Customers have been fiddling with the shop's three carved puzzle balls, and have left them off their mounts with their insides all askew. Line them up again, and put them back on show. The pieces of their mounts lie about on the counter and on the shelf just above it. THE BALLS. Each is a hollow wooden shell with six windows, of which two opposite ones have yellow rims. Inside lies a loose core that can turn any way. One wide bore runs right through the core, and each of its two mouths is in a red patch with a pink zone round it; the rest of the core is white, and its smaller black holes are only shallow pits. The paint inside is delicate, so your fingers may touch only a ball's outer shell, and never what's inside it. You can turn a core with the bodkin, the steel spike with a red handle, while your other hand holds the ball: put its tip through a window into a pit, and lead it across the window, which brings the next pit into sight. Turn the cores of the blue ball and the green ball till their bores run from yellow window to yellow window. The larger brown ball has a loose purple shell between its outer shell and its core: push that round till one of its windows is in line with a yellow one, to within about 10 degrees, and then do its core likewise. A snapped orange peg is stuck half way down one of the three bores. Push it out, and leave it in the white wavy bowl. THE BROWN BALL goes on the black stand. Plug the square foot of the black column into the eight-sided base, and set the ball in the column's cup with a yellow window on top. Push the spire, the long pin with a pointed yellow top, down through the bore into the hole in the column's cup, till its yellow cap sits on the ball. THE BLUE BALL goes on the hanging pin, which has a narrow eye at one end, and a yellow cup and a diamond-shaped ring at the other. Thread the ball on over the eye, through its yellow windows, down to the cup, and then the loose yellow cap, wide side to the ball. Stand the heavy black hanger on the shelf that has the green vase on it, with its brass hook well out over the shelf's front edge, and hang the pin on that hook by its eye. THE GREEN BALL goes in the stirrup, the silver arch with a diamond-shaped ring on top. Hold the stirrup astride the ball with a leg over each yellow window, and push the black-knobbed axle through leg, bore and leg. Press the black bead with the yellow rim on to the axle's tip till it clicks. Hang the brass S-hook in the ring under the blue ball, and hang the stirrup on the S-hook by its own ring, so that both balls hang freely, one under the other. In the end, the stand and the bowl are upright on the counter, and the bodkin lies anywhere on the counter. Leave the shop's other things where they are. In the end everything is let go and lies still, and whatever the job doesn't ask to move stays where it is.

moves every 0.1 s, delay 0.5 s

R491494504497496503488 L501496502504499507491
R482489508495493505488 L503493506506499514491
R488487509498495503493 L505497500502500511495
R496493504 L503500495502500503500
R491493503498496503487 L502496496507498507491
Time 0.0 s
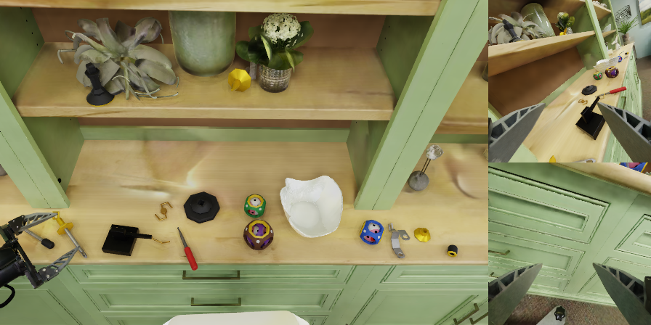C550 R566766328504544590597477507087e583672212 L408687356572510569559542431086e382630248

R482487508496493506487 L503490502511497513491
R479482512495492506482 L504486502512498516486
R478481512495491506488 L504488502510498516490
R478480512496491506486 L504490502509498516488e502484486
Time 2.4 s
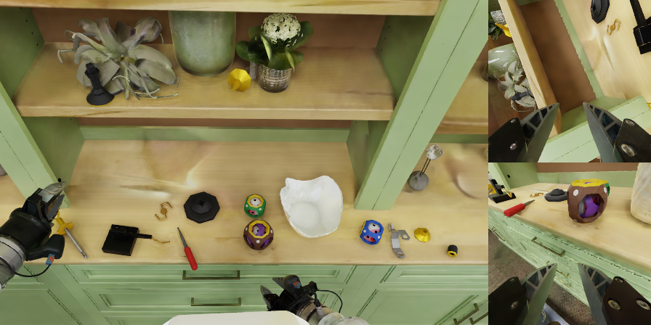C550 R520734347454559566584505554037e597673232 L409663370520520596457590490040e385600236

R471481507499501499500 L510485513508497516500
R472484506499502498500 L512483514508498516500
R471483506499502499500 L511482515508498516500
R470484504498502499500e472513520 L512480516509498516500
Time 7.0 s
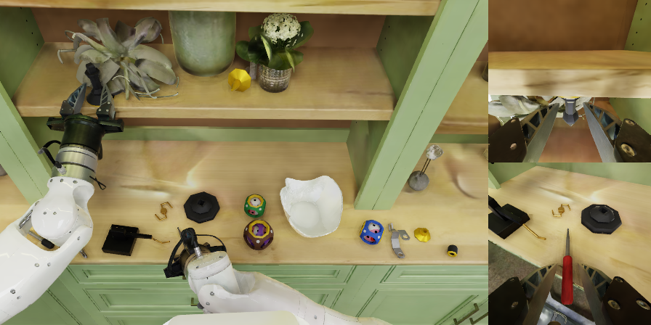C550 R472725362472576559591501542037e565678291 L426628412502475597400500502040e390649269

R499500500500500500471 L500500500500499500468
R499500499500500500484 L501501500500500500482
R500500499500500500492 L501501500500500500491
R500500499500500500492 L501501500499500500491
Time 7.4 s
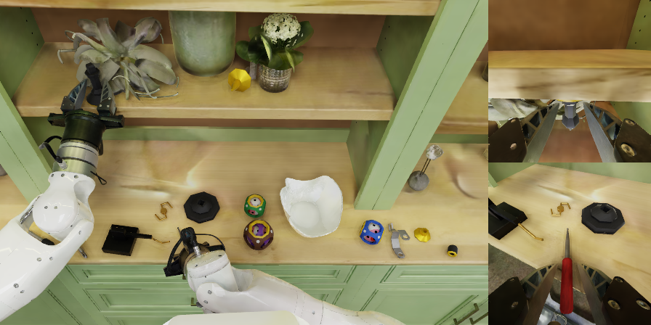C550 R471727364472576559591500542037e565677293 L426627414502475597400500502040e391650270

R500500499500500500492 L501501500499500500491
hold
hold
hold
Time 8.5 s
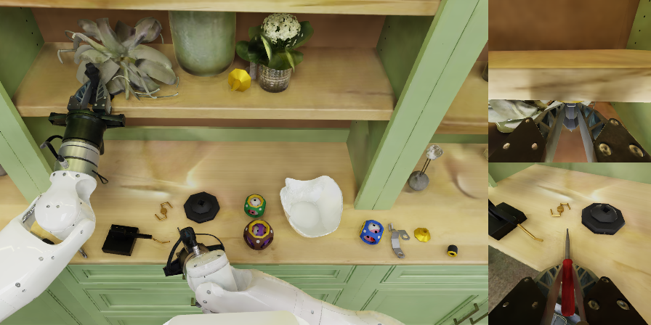C550 R472727363473576559591499542016e566676293 L426627414502476597400502502017e391650270

R521481507512490493490e535476509 L507495490498511484490
R522479509514490493490 L506496491498511484490
R522482507514490494490 L506498491497511484490
R522484506513491494490 L506497491497511485490
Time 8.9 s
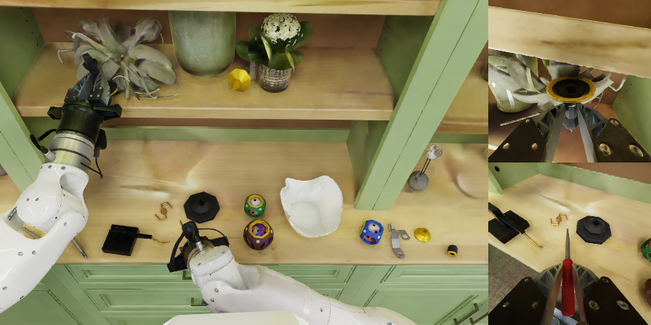C550 R476717365472571564587491548016e571673294 L430620411510476597404523516017e389647268

R522485506513491493490 L507498491497511485490
R521484506513490493490 L506499491497511485490
R523484506512490492490e530471496 L506501492496511485490
R524484506512490492490 L504502493496510484490
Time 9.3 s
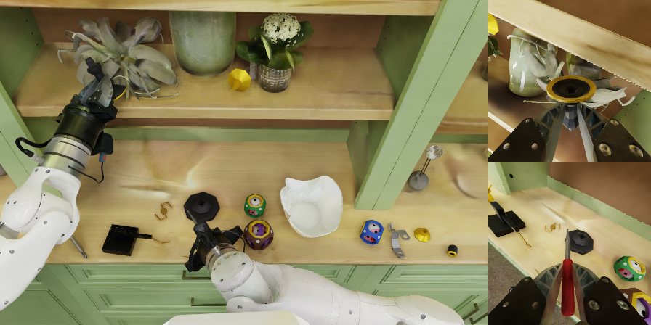C550 R485710368468561573578474556016e585665296 L433620408521477595417546530017e387646264

R524483507512490492490 L505503493495509484490
R525485506512490492490 L506505493495510484490
R525484506512490492490 L507506493495510484490
R525485506511490492490 L505509495494508483490
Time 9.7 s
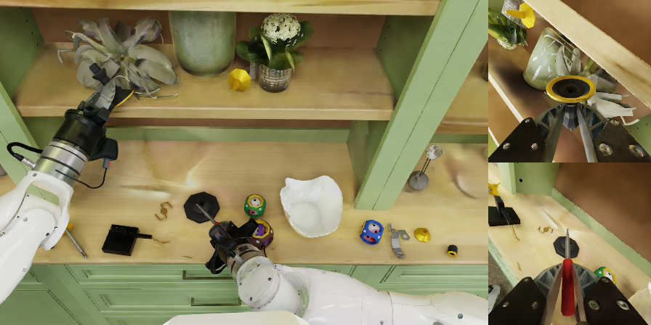C550 R494704371464551578567456560016e597656294 L438621404532476592436565540017e387646261

R525483507511490492490 L506510495494507483490
R527483507511491491490 L506511495493507483490
R528484507511491491490 L506513495492507483490
R527484508511490491490 L506514496493506483490
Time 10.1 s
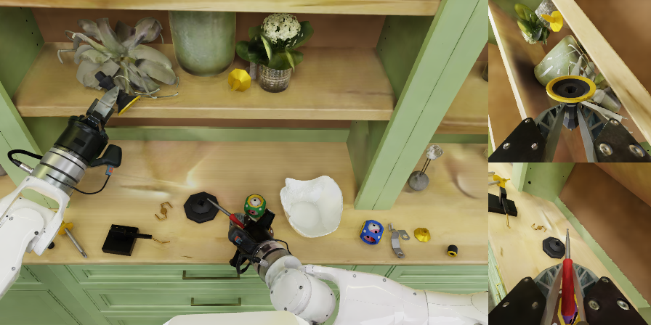C550 R504698374456541580552438559016e608645289 L441623401540474588460581542017e387648259

R531486510510491491490 L507517497492504483490
R533485511510492490490 L507520497491503482490
R533484511511492490490 L509520497491502482490
R532484510511491490490 L509522497490501482490
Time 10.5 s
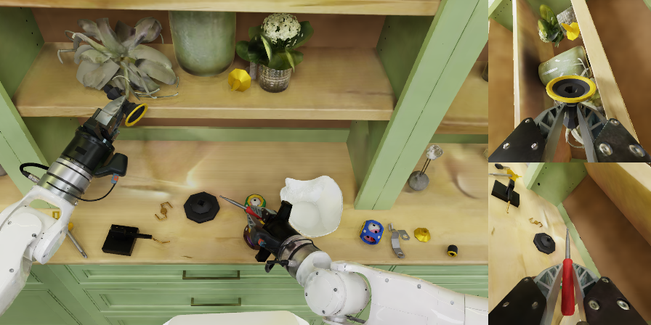C550 R513691376448533579535424555016e615636281 L444628398543473586487592536017e389652258

R533485510510491490490 L509524498490500483490
R533484511510492490490 L509525498490499483490
R534482512511492490490 L510526499489498483490
R533482511511492490490 L511527499489497483490
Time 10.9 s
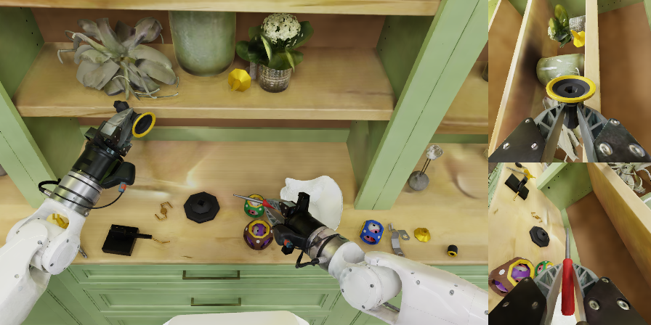C550 R523685378440528575517413546016e620629273 L448637397540473587513596524017e391657257

R534483512511493490490 L511526499490496483490
R533483511511492490490 L512527499490495483490
R534482511511492490490 L513527499490494483490
R535482511512493489490 L513526499490493483490
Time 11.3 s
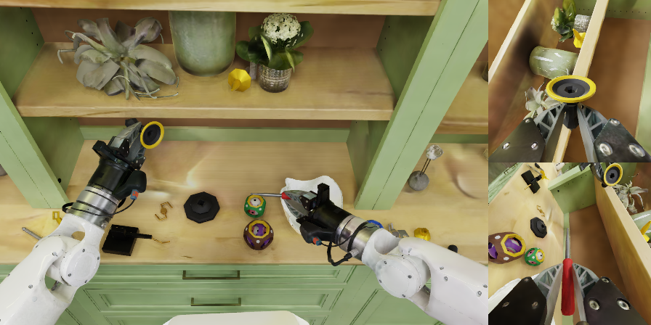C550 R534680380432526569498406534016e622625268 L451647397532477592537592510017e396665255

R535482510512494489490 L513526500491493483490
R534482510511494490490 L514525500491492483490
R534482509512494490490 L513527501491491483490
R533482509512494490490 L514526501492491483490
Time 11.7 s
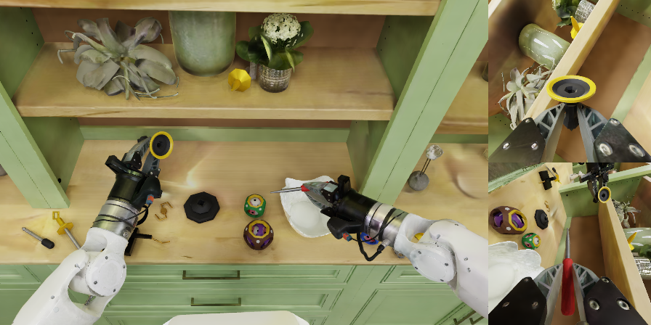C550 R545675382427526563481403518016e623623265 L455659397520485597558582501017e405674254

R533483508512495490490 L514528501493490483490e539518502
R533483508513496489490 L514528501493490483490e541515503
R533485506513496489490 L516528502493490484490
R533484505513496490490 L515526503494489484490
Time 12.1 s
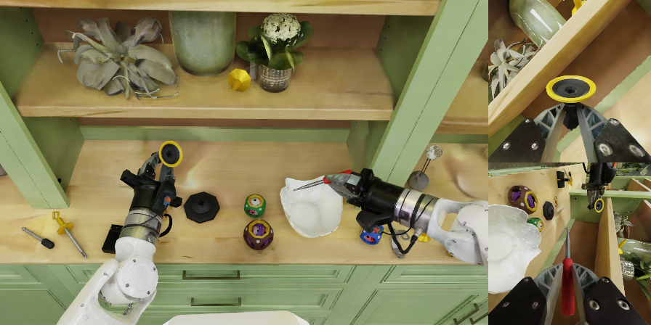C550 R557669385424527559466406499016e623622265 L459670397505494600576565500017e418683254

R534485505513497490490 L516528503494490483490
R534486504513498489490 L515528503495490483490
R532487503513499489490 L513527503496489483490
R529487503512499491490 L512525503496490485490
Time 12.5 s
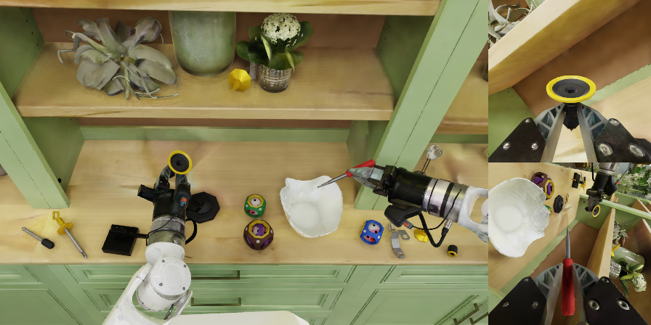C550 R569664386423529557453415479016e623622266 L464682398490504599588546507017e434690254

R522490502509500494490 L509518502497493490490
R516492503507500496490 L505514502499495492490
R513494501505499496490 L503513502500496493490
R513494502504500496490 L502513501499496495490
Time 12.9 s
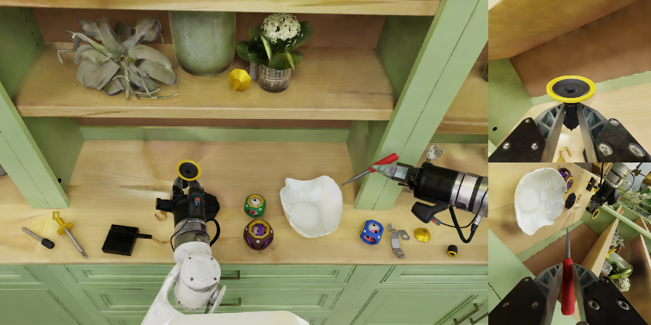C550 R581660386424530558442428461016e623622266 L470693398478515596595524518017e452692255

R510493503504500497490 L502510501499497496490
R508494502504500498490 L502507502499498497490
R507495502504500498490 L501506501499498497490
R507496502503500498490 L501505501500497497490
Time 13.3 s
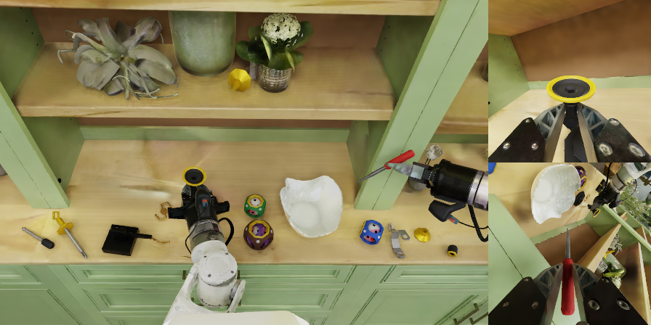C550 R588658386425530559438437454016e623621266 L473700399473520594596512525017e462691256

R508496502 L501506501500497497490
R507495502503500499490 L501507501499498498490e498500505
R505495502503500499490 L500504501e495500505
R503497502
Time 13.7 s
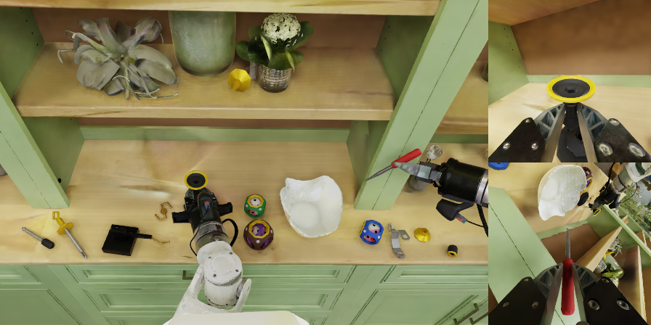C550 R590657386426530560436441450016e623621266 L475703399471522593596507528017e465691257

R502498502
R502498502
R502498502
R502498502
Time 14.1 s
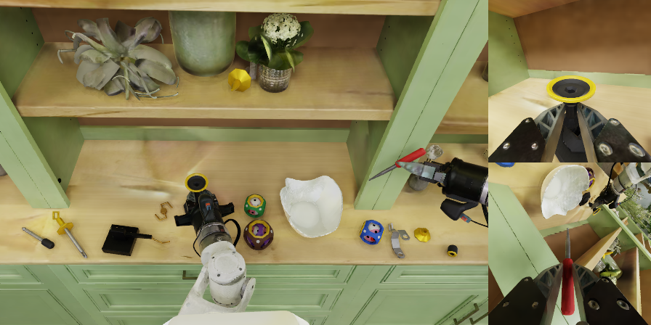C550 R592657386426529560436443448016e623621266 L475706399469524592595504531017e466691258

R501498501
R501498501
hold
hold
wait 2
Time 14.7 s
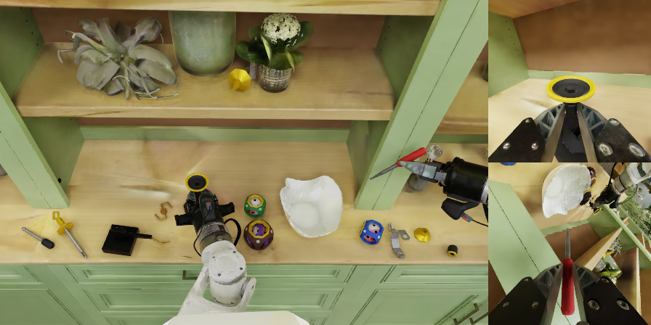C550 R593656387426529561435444448016e623621266 L475706400469524592595505531017e466691259

L500501500500500499490
L501503500500499498490
L502505500
L502505500500499498490
L501504500500499498490
L501504500500498498490
L501505500e496500505
L501506500500499498490e494500505
L501505501
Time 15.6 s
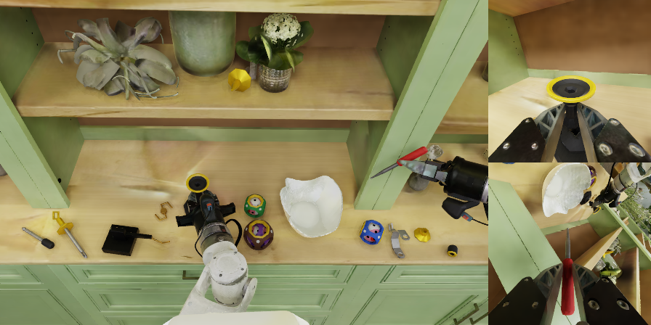C550 R593656387426529561435444448016e623621266 L476707400468524592595503532017e466690259

L501506501
L501507502
L501507503
L501509502
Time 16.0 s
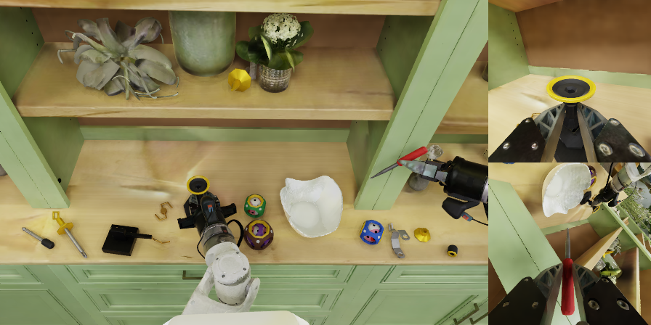C550 R593656387426529561435444448016e623621267 L476709400467525591594501534017e466690260

L501510502
L500507501
L500505501e494500503
L500505500e494501503
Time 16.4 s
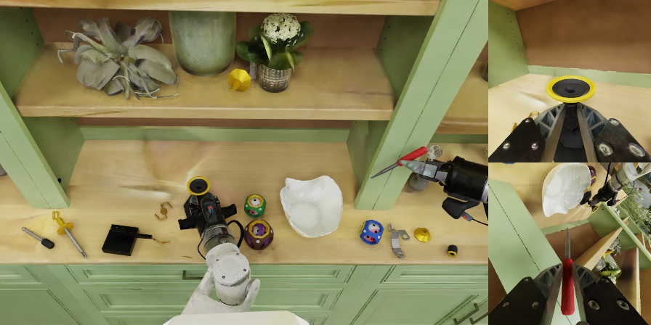C550 R593656387426529561435444448016e623621267 L476711400467524591594500534017e466690261

L500504500
L500503500500500500520
L500502500499500500520
L500501500499500500514
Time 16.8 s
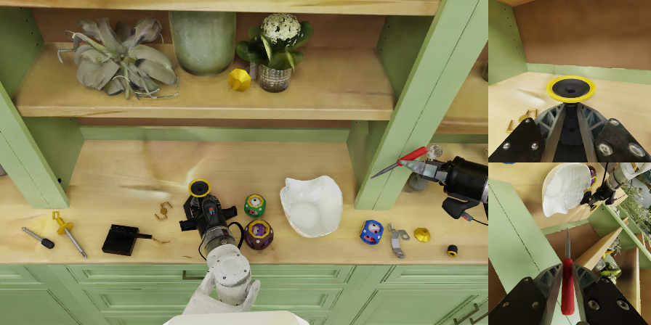C550 R593656387426529561435444448016e623621267 L476714401467525591594500534017e466690262

hold
hold
hold
hold
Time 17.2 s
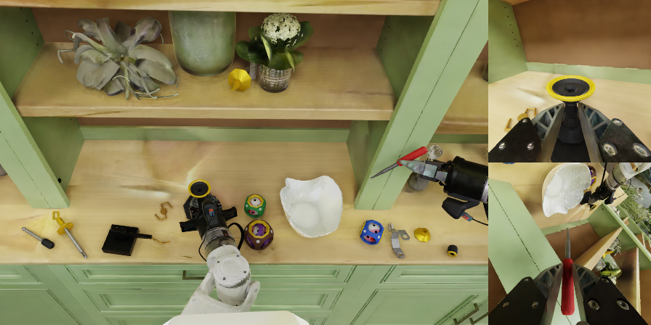C550 R593656387426529561435444448016e623621267 L476715401467525591594501534034e464690262

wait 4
L503497489
L507494478
L512495472
L511495472
L511497476500508499521
L510500480500514498521
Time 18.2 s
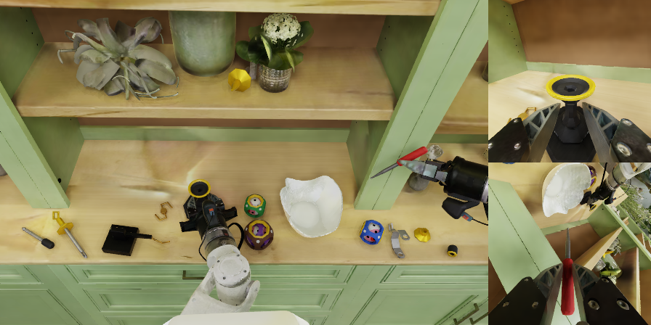C550 R593656387426529561435444448016e623621267 L476714400467525591594500534036e465690261

L504504488500517499531
L504504495500519499521
L503500493500519501518
L505496489500519502509
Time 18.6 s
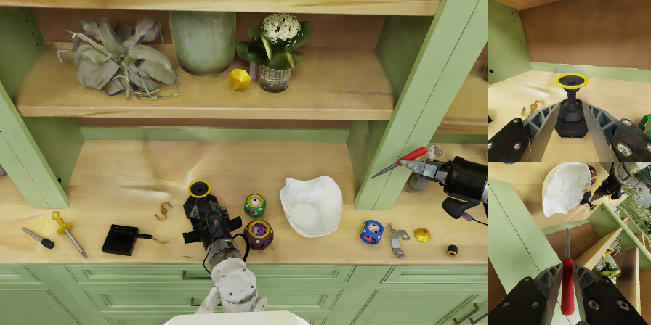C550 R593656387426529561435444448016e623621267 L482711390471525592595499530045e462692253

L509492484501519502507
L509490482501519502500
L512491480501519503500e456487496
L512490479501519503500
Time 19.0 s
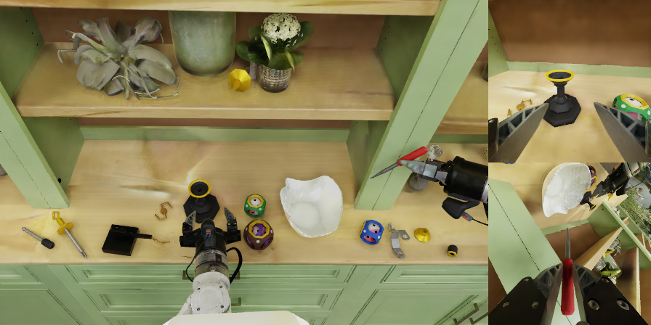C550 R593656387426529561435444448016e623621267 L485712386497526597600497504079e447692245

L515493478501520503500
L514496480501520502500
L513503482500519502500
L513506484500519502500
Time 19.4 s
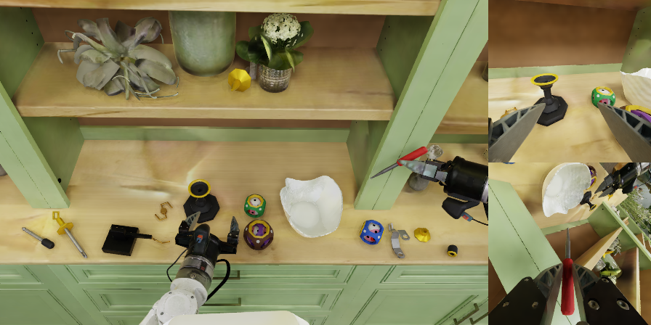C550 R593656387426529561435444448016e623621267 L490708380523525594597499476086e431689242

L513512487500517501500
L511515490499514501500
L511515491498512501500
L505508496499507500500
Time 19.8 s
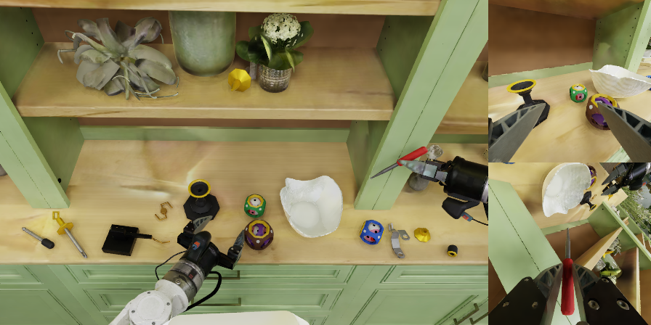C550 R593656387426529561435444448016e623621267 L498706371549525583586501449086e418683243

L504507499500504500500
L507508499500504500500
L508508499499504501500
L507506499499504501500
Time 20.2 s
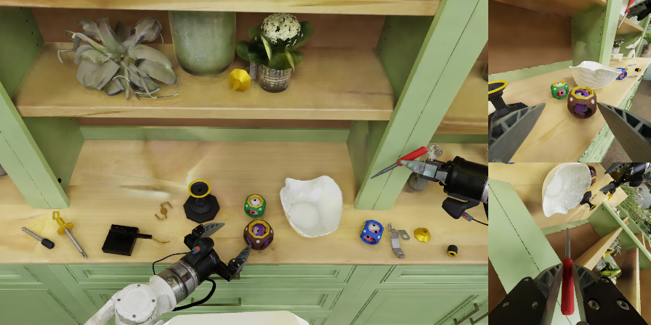C550 R593656387426529561435444448016e623621267 L504710366566526570573501431086e412680247

L507505499500504500500
L507506499500504500500
L507507499499504500500
L504504500
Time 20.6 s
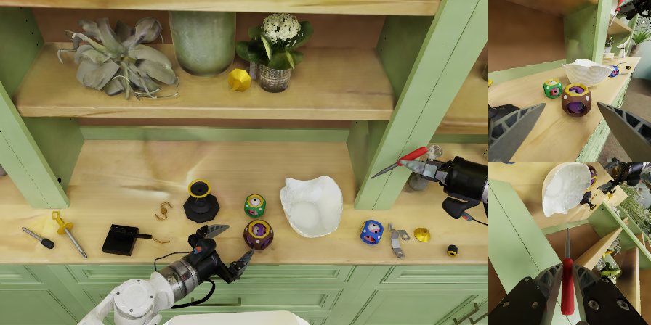C550 R593656387426529561435444448016e623621267 L506712366570526567569500427086e412680250

L502503500
L501502498
L501502498
L501502498
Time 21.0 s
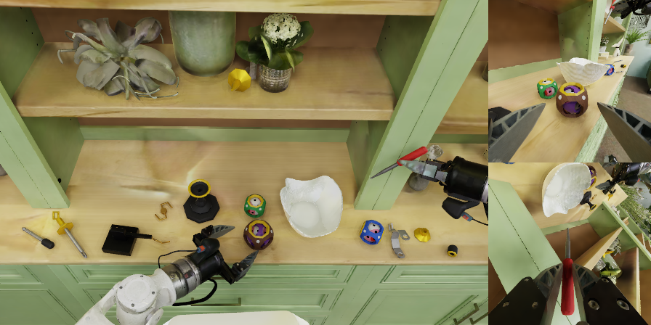C550 R593656387426529561435444448016e623621267 L508714366574526562565500424086e413680253

L501502498
L500502499
L500501499
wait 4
L509507507
L516514514
L514509512
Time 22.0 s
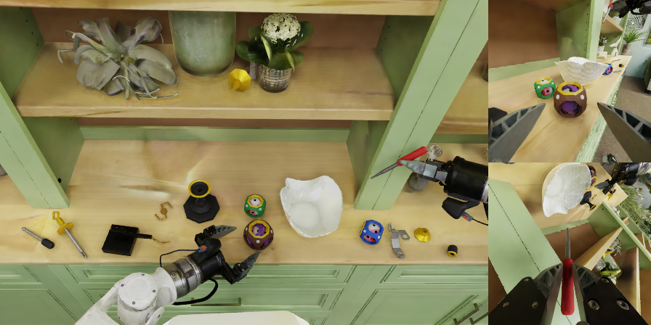C550 R593656387426529561435444448016e623621267 L509714366574526562564500423086e414681254

L513505511
L513504512
L514503511
L509501507
L508501506
L507501507
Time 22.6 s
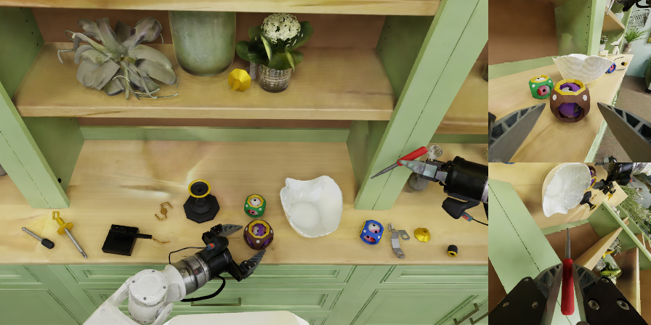C550 R593656387426529561435444448016e623621267 L514719371574527562564500423086e418683258

L507500507
L506501506
L506501506
L506501506
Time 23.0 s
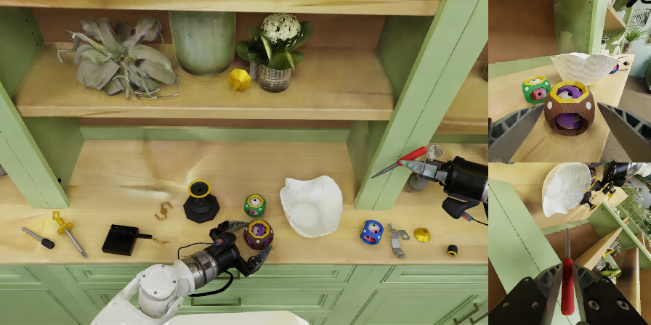C550 R593656387426529561435444448016e623621267 L518720374574526562564499423086e422684261

L506500505
L503500503501500500474
L501499502501500500474
L500499502500500500486
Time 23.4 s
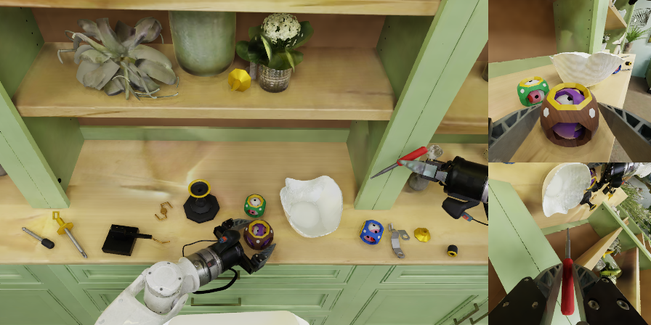C550 R593656387426529561435444448016e623621267 L520721376574526562564499423086e424685263

L500499501500500500495
L500499501500500500495
L500499501500500500495
L500499501500500500505
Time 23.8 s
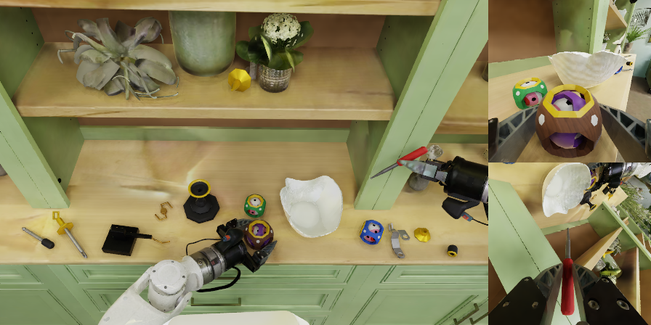C550 R593656387426529561435444448016e623621267 L521721377574526562564500423066e425685265

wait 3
R498506501 L501488500
R497512503 L501476500
R496517504 L501466499501500501500
R497517504 L502465497501499503500
R496516503500500500490 L505463494501499503500
R494516502 L507462492501500504500
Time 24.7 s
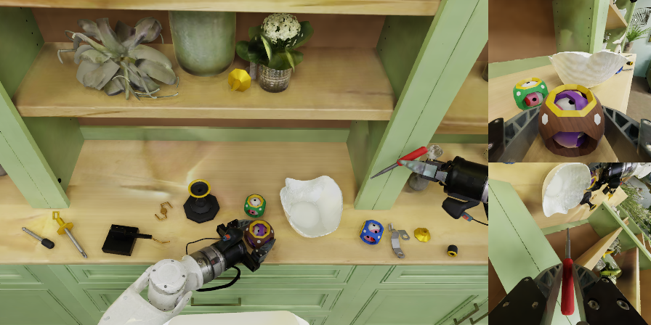C550 R593656387426528561435444448016e623622267 L522721377574527561564499423066e425685265

R493517501500499500490 L508463492501500505500
R492516501 L510462492502500505500
R492516501500499500490 L517466495501502505500
R493515501501500499490 L523468498500503506500
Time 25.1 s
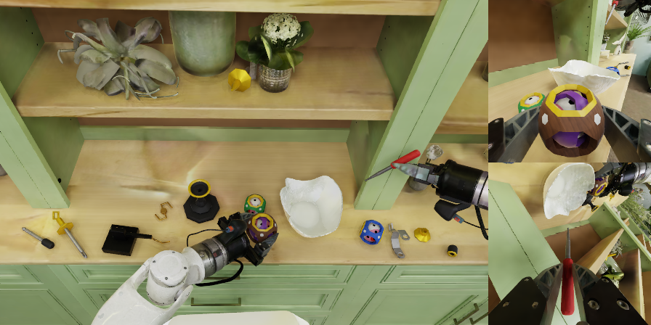C550 R590662389426528561436444447016e622623269 L523708375573530562564501424066e423684265

R493516501 L529477505500505506500
R489515499500499499490 L533485511500508504500
R488515500 L531499516499508505500
R488515502 L529504518499507506500
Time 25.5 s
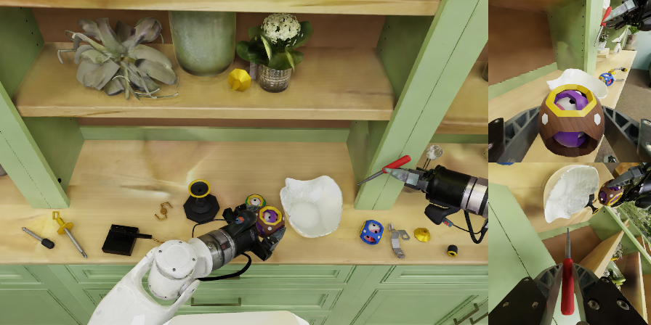C550 R587667389425528560436445446016e621624271 L527696372570537561564506423066e424683270

R489515502 L528510518499507508500e518478539
R490515502 L526514520500506510500e520474538
R492514504 L521518521501505514500
R492514505498501501490 L519521520501504517500
